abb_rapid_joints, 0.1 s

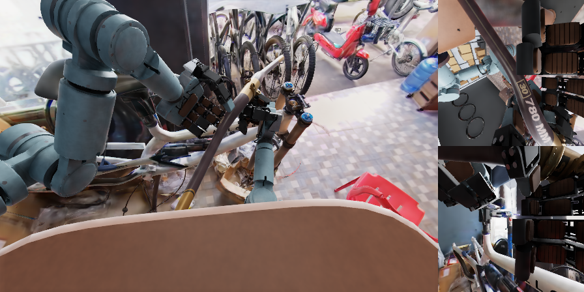R joints 112 -107 25 68 -78 -81 -1, 464 -97 1288, 34 92 18, -88 25 40, 0, tips -66 -89 87, -67 -94 99, -41 -93 88, -14 -81 61, 5 -92 53. L joints -152 -114 -64 80 -4 -114 96, 380 -55 1324, -54 -81 -22, 25 10 -96, 52, tips -74 74 108, -81 136 115, -57 147 113, -12 82 60, 8 92 53. Torso joints 371. Base. Head -5 55. Camera 58 -7 1669, 56 -5 -83, -9 -100 0
T_ROB_R: MoveAbsJ [111.6,-106.9,25.1,68.2,-77.5,-81.2,-0.6], vmax, fine, tool0;
T_ROB_R: g_MoveTo 0.0;
T_ROB_R: Set_thumb [-66.5,-88.7,86.6];
T_ROB_R: Set_index [-66.7,-93.6,99.5];
T_ROB_R: Set_middle [-41.1,-92.7,87.5];
T_ROB_R: Set_ring [-14.1,-81.4,61.2];
T_ROB_R: Set_little [5.4,-92.0,53.2];
T_ROB_L: MoveAbsJ [-151.9,-114.1,-64.3,79.8,-4.5,-113.8,96.0], vmax, fine, tool0;
T_ROB_L: g_MoveTo 51.7;
T_ROB_L: Set_thumb [-74.3,74.3,107.8];
T_ROB_L: Set_index [-80.9,136.2,114.5];
T_ROB_L: Set_middle [-57.4,146.9,113.0];
T_ROB_L: Set_ring [-12.0,81.7,59.7];
T_ROB_L: Set_little [8.2,91.8,53.0];
Set_torso [371.1];
Set_base [0.0,0.0,0.0];
Set_head [-5.1,55.1];

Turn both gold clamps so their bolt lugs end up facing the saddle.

T_ROB_R: Set_index [-66.9,-94.0,99.8];
T_ROB_R: Set_middle [-41.0,-92.5,87.4];
T_ROB_R: Set_ring [-14.1,-81.2,60.6];
T_ROB_R: Set_little [5.4,-91.8,52.8];
T_ROB_L: MoveAbsJ [-151.9,-114.3,-64.3,79.7,-4.5,-113.7,96.0], vmax, fine, tool0;
T_ROB_L: g_MoveTo 51.3;
T_ROB_L: Set_ring [-12.0,81.8,59.9];
T_ROB_L: Set_little [8.2,91.9,53.4];
Set_head [-5.0,55.0];
